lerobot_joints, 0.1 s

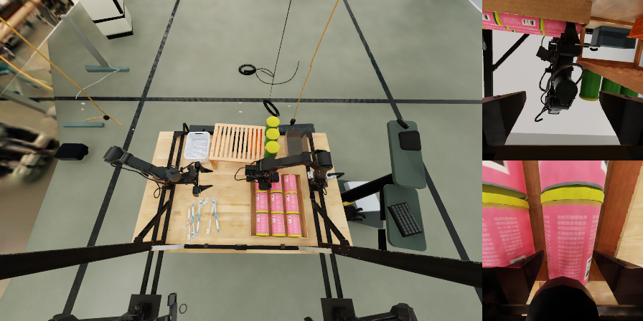R joints -2 110 75 -55 -1 -91, 9 -116 45, 0 0 -100, 1 100 0, 80. L joints -15 44 5 29 -20 -9, -21 170 169, 7 -98 -16, 99 9 -10, 80. Camera -287 -8 1014, 40 2 -91, 1 -100 -1
{"right_j1.pos": -1.8, "right_j2.pos": 109.8, "right_j3.pos": 75.0, "right_j4.pos": -55.3, "right_j5.pos": -1.0, "right_j6.pos": -91.2, "right_grip.pos": 100, "left_j1.pos": -15.3, "left_j2.pos": 44.4, "left_j3.pos": 5.3, "left_j4.pos": 29.2, "left_j5.pos": -19.8, "left_j6.pos": -9.1, "left_grip.pos": 100}

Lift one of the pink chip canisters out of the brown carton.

{"right_j1.pos": -1.8, "right_j2.pos": 110.0, "right_j3.pos": 74.7, "right_j4.pos": -54.7, "right_j5.pos": -1.0, "right_j6.pos": -90.6, "right_grip.pos": 89, "left_j1.pos": -16.4, "left_j2.pos": 48.6, "left_j3.pos": 6.4, "left_j4.pos": 33.9, "left_j5.pos": -19.0, "left_j6.pos": -4.9, "left_grip.pos": 100}
